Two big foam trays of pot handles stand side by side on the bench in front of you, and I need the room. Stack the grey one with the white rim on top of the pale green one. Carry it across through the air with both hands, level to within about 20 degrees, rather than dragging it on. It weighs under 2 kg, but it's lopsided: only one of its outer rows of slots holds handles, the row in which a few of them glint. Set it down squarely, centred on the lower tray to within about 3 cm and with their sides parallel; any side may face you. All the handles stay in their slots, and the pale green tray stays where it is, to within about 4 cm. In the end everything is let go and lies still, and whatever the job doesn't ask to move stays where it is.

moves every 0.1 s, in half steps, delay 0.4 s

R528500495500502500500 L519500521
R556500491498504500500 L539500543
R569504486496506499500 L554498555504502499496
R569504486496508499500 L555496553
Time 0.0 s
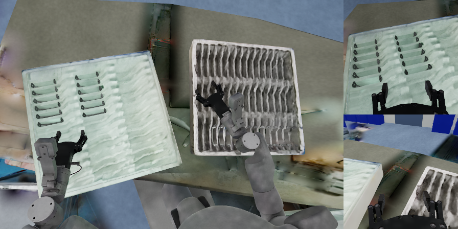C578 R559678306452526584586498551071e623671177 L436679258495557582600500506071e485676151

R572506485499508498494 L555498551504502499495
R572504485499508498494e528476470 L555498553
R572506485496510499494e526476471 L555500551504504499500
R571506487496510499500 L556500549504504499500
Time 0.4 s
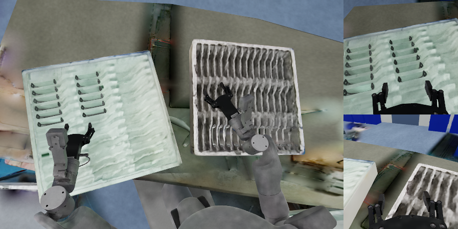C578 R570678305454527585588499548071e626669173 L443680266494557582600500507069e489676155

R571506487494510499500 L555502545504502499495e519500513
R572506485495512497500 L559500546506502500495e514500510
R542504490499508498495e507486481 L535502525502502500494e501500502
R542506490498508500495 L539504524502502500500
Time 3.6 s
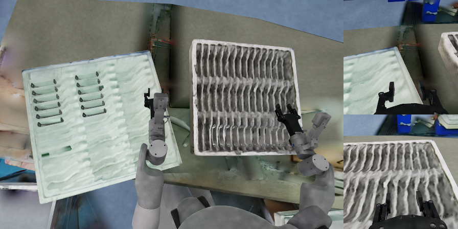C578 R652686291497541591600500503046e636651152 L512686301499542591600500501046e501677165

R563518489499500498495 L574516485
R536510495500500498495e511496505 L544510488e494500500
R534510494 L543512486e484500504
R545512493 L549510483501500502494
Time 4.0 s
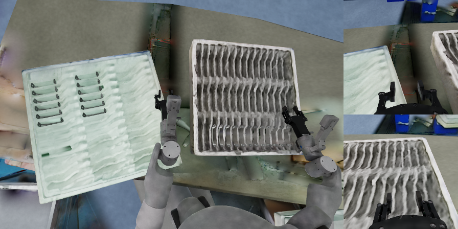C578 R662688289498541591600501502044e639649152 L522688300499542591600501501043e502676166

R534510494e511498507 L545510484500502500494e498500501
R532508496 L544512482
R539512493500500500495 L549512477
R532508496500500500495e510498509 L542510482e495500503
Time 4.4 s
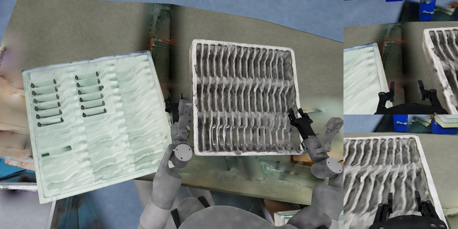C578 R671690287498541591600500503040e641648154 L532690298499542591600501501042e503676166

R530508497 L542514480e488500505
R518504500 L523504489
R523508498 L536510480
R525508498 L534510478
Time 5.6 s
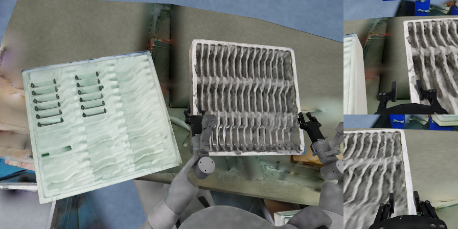C578 R686696284498542591600500503035e646647158 L552696287499542591600500501038e503676166

R506500501 L512502495
R506500501 L512504495
R506500501 L512504493e489498510
L508502494e487498511
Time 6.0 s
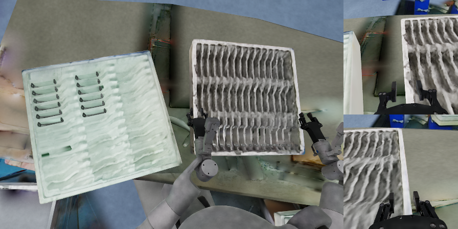C578 R688697284498542591600500502035e647648159 L555697285499542591600500501038e502676167

hold
hold
hold
hold
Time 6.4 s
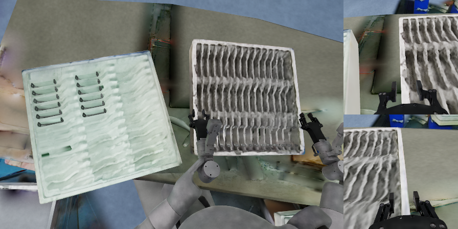C578 R689698284498542591600500502035e647648159 L557698283499542591600500501038e501676168

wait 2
R502518499 L496514499
R502536499 L492528498
R500544498 L494538499
R498538500 L499536498
R498530501 L500532498e487498509
R498526501 L500528498e487498511
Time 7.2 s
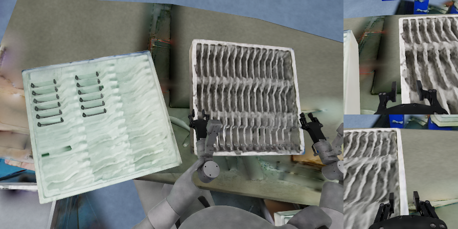C578 R690699284498541591600500502035e647648160 L557699284499541591600500501038e500676169

R498518501 L500514502
R498514500 L500510500
R499510498498500500465 L500508498500502500462
R497510497496500499465 L500508498500502500462
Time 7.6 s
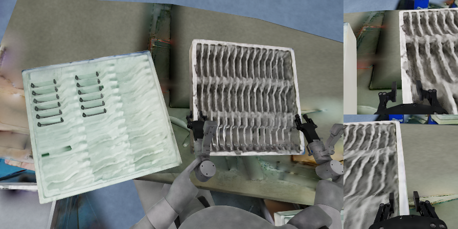C578 R690706284498541591600500502035e647650162 L556706283499542591600500501038e499676169

R499510496496500499478 L497508497498500501475
R501508494498502500484 L499506498498500501487
R501508494498502500484 L499506498498500501487
R501508494498500500484 L499506498498500500487
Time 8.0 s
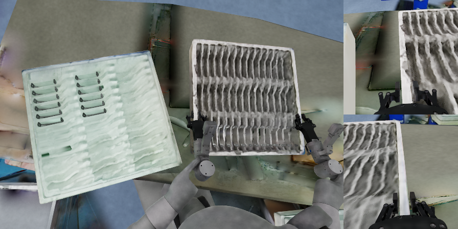C578 R690707284498540592600500503023e647651163 L557706284500541591600499500025e498676170

R501500494 L499498498
R501490494 L500488498
R501462496 L500460500
R502434499 L500432502e490496514
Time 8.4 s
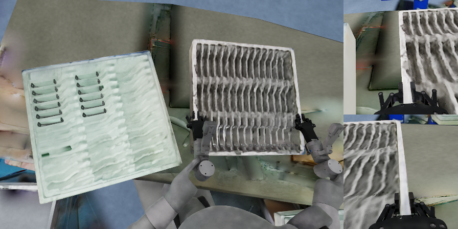C578 R689707285498540591600500503018e647651163 L556706283500541591600500500014e498676170

R502412507 L500410508507498498490e491496518
R501404511507500498490 L501402513508500500490
R502408509 L501406511506500500490
R502408509 L501406511507498498490
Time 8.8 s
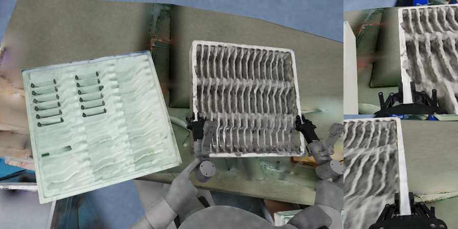C578 R689705283498544590600501502018e647649161 L556705282500545590600501500014e497676170

R501406511507500498490 L500404510507498496490
R500434508507498498490e504488493 L500434508507498496490e500496518
R500436508505498497490 L500434508507498496490
R500454506 L498448508
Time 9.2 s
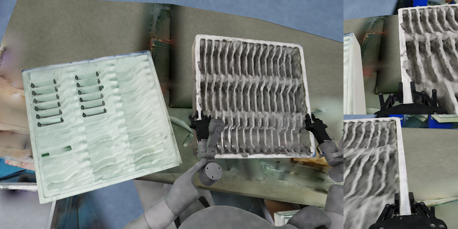C578 R689693282498544590600501502018e648645157 L556692282500544590600502499014e497675172

R500462510507498498490 L498460510507498498490
R498478510506498500490 L498476508
R498478508506498500490 L498478508
R498478510507498498490 L496478507
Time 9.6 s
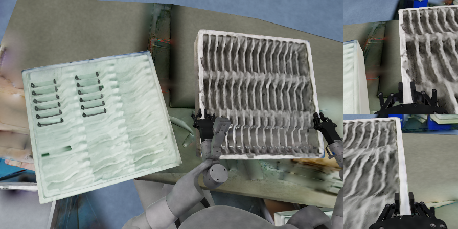C578 R690681282498544590600501502018e649642155 L557681282500544590600501500014e498675175

R498478510507498498490 L496478507
R498484508 L497482505
R499490504 L499488504
R500494502 L497492503
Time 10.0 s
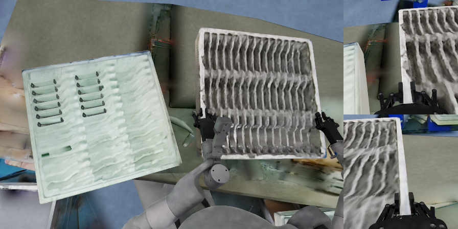C578 R690680282498544590600501502018e649642155 L557680282500543590600501500014e498675175

R500496502 L498496501
L498498501
hold
hold
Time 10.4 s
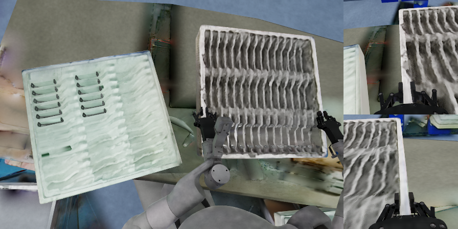C578 R690678283498542591600500502018e649641155 L557677283500542591600501500014e498674176

R478488515 L477488511
R453478532500498500490 L454476519500498500490
R443472537 L443472521
R443482537500496500490 L442482519500496500490
R441488539 L441490520
R441490539500496500490 L441492520498496501490
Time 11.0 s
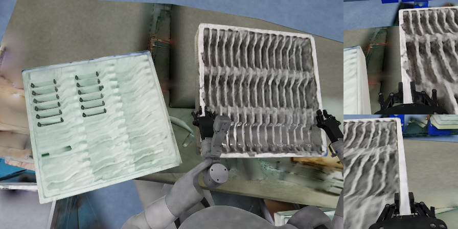C578 R687676286498542591600500503018e649642155 L554675284500541591600500501014e497674176

R439494538 L440496518
R437498538500496500490 L438500518500496500490
R436500535 L436504517
R436498535500496500490 L436504517500496502490
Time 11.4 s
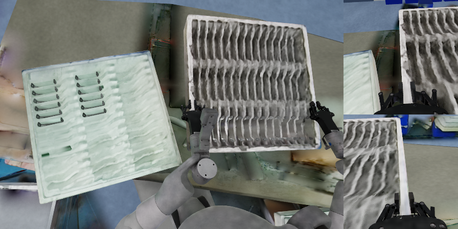C578 R675672293495542591600500505018e649644158 L542671289497541591600500503014e491674177

R434498535500494500490 L435502515500496502490
R436498535 L437504513498496500490
R434498533500496500490 L435504513498496500490
R432498533500496500490 L433502512500496502490
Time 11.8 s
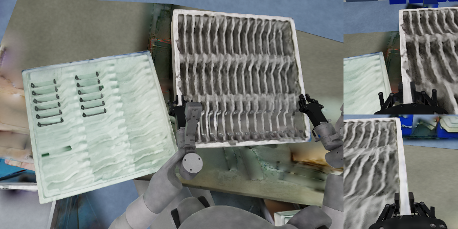C578 R664672300494542591600500507018e650647161 L531671292495541591600500505014e486673177

R432498533502494500490 L433502512500496502490
R431496530 L434502510498496500490
R429496528500496498490 L432502508498496500490
R429496528 L433502506500496502490
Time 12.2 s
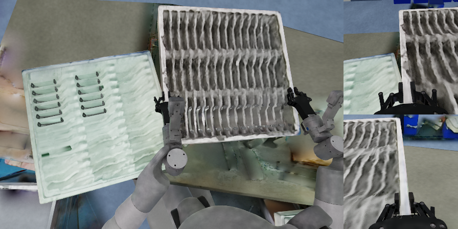C578 R650672307491542590599500510018e650651167 L517671295493541591600500508014e479671175

R429496528502494499490 L433502506500496502490e480496483
R428494525502494499490 L431504503500496500490e482496481
R428496523e481528536 L432508500498494500490
R427496521500496500490e479530536 L431510497
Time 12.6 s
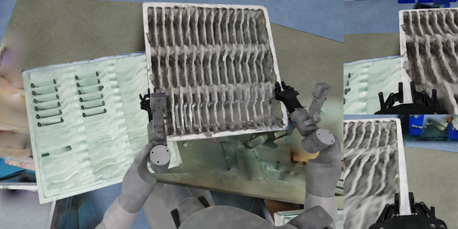C578 R636672312488543590599501513018e649654173 L504671297490542590599500511014e472669174

R425492519502494500490 L429506497498496500490
R426492517502494500490 L429506497
R424492514 L430508493498494500490
R423492512502496500490 L426508490498494500490e480492474
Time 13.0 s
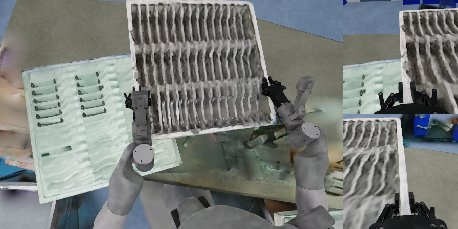C578 R622673317486543589599500516018e647659180 L490670298487541590599500514014e468668170

R423492510504494501490 L429508488
R422492505 L428508484498496500490
R421494503502496500490 L426508482
R423492502 L429508480498494500490
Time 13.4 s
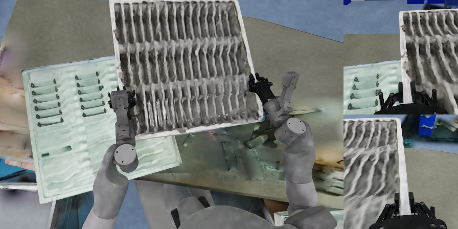C578 R610673319484543589598500518018e644663186 L478670298485541590599500516014e462666167

R424490498502496500490 L428508476e485490468
R423490493502494499490 L428508474498496500490
R422490491 L429508472
R425492487502496500490 L430508468498496500490
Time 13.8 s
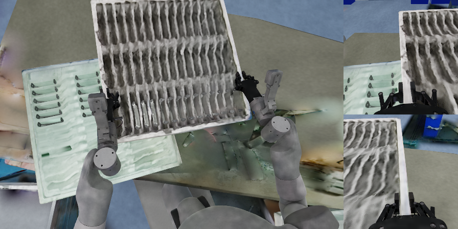C578 R593673320481543588598500521018e638667192 L462670295483541590598500519014e457663161

R426492484 L431506464
R428492482502496500490 L433508465499496498490
R429490478 L433508461e489484460
R431490472502496500490 L434508459498496500490
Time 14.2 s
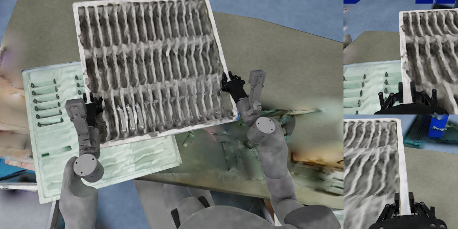C578 R579673319479542588597500524018e632670195 L449670290480541589598501521014e453660154

R431492470 L436506457
R434492469 L437506454498496500490
R434490465500496500490 L438506452
R437490464 L440508452499496498490
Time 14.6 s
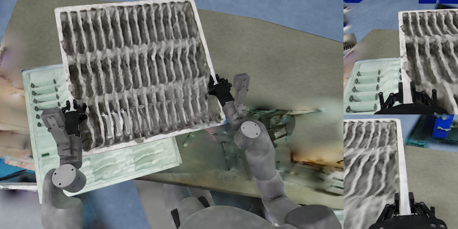C578 R565673315477542588597500525018e625673196 L436670283479541589597500523014e449656146

R438490460 L441506448
R439492456502496500490 L442506444
R441492456 L443506447
R444496451 L446508445498496500490e506482458
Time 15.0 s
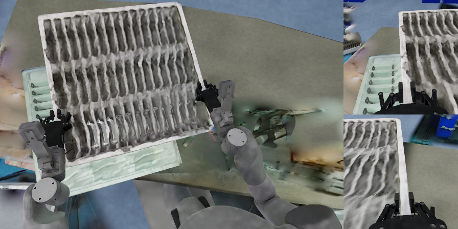C578 R553673308476543587596500527018e619675195 L424670274477541588597500525014e447651137

R445498447 L447508441e513484458
R447500448e489500493 L450510442
R449510448e499500496 L452520443
R451516449 L453530441
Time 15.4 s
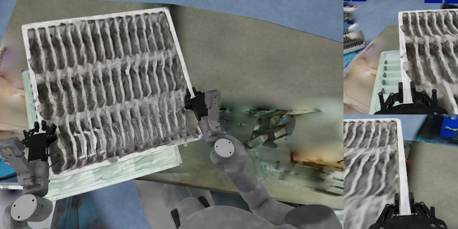C578 R543672301474543587596499529018e614676193 L415670266477541588597500525014e446645130

R455522448502496500490 L457534442
R464524454 L465534452
R471524460 L471532460
R486524466e516498500 L486532466
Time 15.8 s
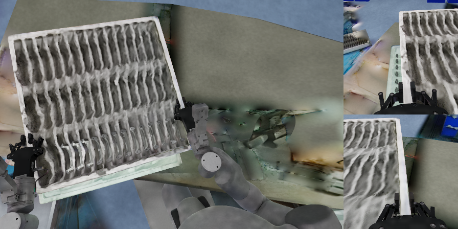C578 R532674290474542587596500528018e611676191 L404672253476541588596500527014e448642121

R500526467e528496503 L500534467e523512483
R506522475 L507532473e522512485
R506520477 L506526477
R504514483 L502516484
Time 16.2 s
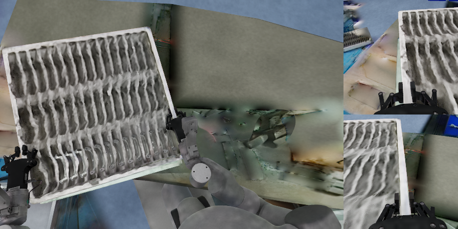C578 R526680282473542587596500530018e612676187 L399678245475541588596501527014e451641117

R501512486 L501514488
R500508490500500498518 L500508492500498498521
R498508491499498498518 L498508493499498498521
R498508491499498496515 L500510494499500498518
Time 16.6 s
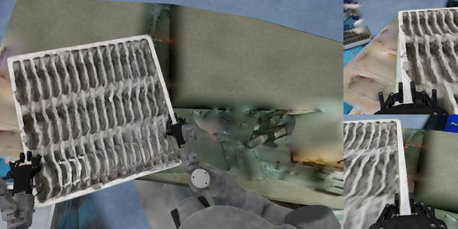C578 R527684278473542587596501530018e616675187 L400683240475542587596501527014e454643114

R496508491 L502516492497500497505
R496508491 L502518492
R494508490 L502518492495500495500
R498506493 L501516494
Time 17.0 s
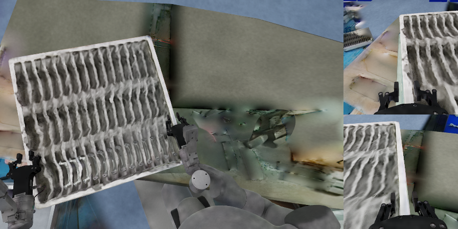C578 R528684277473540587596501529031e617675186 L400683240474540588596501528029e455643113

R495490503 L503492497
R493474513 L502470499
R487442534500500502517e467510533 L498432500502500500517
R486416550501502502517e450512545 L498410500500500500517
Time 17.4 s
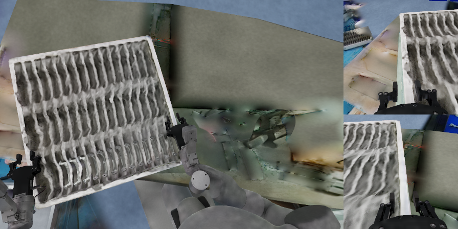C578 R528685277473541587596500529034e617675187 L399684239475541588596500528033e455643113

R491434537503502503511 L498440500500500502512
R495470513 L500478502e504506501
R500496502 Le506510501
hold
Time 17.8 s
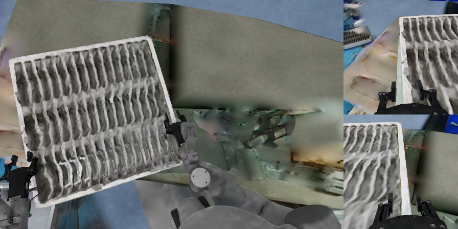C578 R527679280474543586595499530044e613676189 L400675239475542587596499528043e455641112

hold
hold
hold
hold
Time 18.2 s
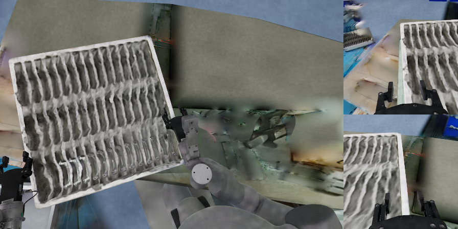C578 R526673283474542587596500529050e609676192 L400670239475542587596500528050e455641112

hold
hold
hold
hold
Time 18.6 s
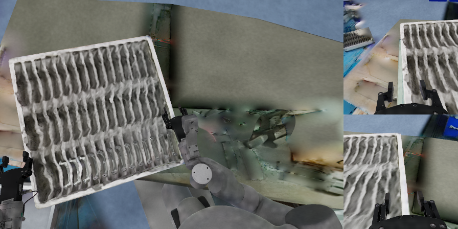C578 R526673283474542587596500529050e609676192 L400670239475542587596500528050e455641112

hold
hold
hold
hold
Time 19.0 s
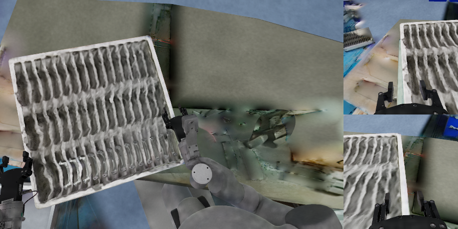C578 R526673283473542587596500529050e609676192 L400670239475542587596500528050e455641112

hold
hold
hold
hold
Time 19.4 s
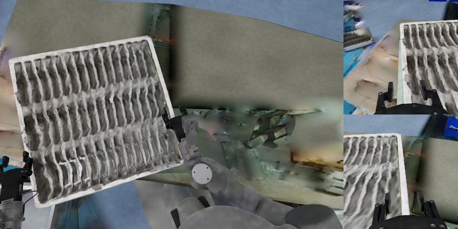C578 R526673283473542587596500529050e609676192 L400670239475542587596500528050e455641112

done
